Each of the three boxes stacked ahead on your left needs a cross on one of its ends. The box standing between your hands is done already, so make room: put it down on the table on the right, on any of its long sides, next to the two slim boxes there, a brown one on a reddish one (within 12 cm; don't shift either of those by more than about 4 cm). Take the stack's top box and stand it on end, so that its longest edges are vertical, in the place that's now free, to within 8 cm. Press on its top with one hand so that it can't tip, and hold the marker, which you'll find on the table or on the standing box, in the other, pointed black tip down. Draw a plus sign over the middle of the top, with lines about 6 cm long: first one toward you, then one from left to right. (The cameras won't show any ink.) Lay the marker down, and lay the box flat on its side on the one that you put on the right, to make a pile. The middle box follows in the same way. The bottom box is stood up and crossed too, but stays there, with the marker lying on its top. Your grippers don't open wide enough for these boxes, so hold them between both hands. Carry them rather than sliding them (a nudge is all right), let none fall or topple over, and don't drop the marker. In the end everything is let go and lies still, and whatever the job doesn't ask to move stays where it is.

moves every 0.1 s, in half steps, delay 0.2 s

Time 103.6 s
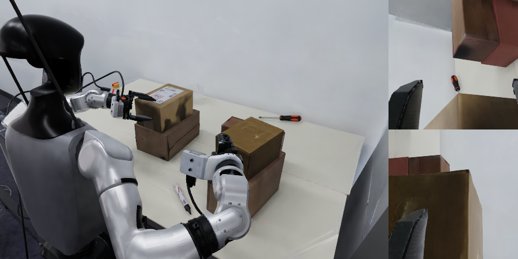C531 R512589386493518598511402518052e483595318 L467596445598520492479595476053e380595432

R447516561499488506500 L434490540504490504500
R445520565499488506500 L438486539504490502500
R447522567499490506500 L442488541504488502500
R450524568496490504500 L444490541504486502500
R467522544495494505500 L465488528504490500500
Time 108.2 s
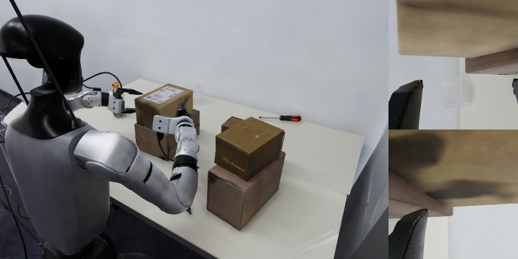C531 R486608457482517597513403519052e490611368 L454607480590525535483596475053e381597431

R462496517502494500500 L535500468500508498500
R461494509502490500500 L532498464500514496500
R466496504502490500500 L524498467498514498500
R460492505502486502500 L530496460498518496500
R454490505504484502500 L533496456497520494500
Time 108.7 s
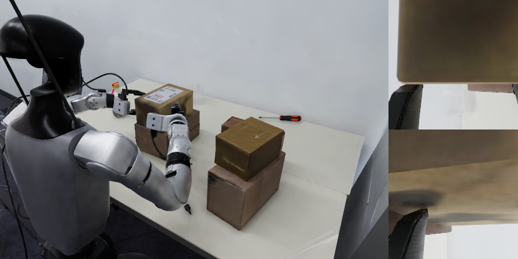C531 R482607460483516597513403518052e488612371 L458607478591524535483596476053e382598431

R454490503504484502500 L533496454497520494500
R454490503504484502500 L531496456499520494500
R452490502504484502500 L529494456499518494500
R454482501504484502500 L529486456499518494500
R454474501504484502500 L529478456499518494500
R454466501504484502500 L527472457497520494500
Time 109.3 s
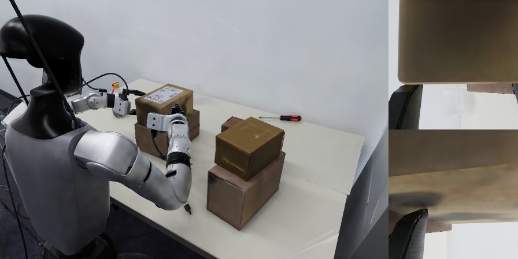C531 R482607461484516597513403519052e488612371 L458607478590525535483596476053e382598432

R454460501504484502500 L527466457499520492500
R454464501506484501500 L527470459499520492500
R454472503508484501500 L529476458501520492500
R454478503508482501500 L529482458501520492500
R452480504508482501500 L527484459501518492500
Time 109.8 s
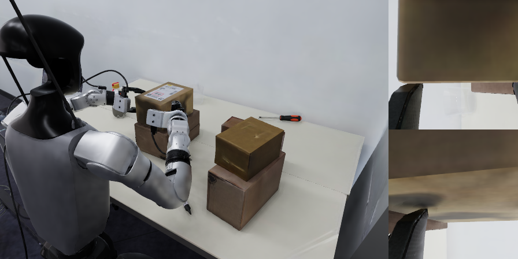C531 R483605460484518597513403520052e488611371 L459605477590526534482595475053e382597432

R452480504506482501500 L527484459501518492500
R452480502506482501500 L527484459501518492500
R452480502506482501500 L527484459501520492500
R452480502506482501500 L527486459501520492500
R452480502506482501500 L527486459501520492500
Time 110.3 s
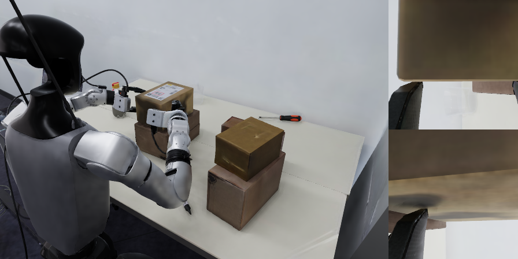C531 R483605461484518597513403520052e488611372 L459605477590526535482595475053e382597432

R453466497502480504500 L527470455495522495500
R455452491497478508500 L526456451490526497500
R456430471488474516500 L520434431478528505500
R460420454480470520500 L516422416471528507500
R459420440477468525500 L509422402465526510500
R460428434475470527500 L504430399463524510500
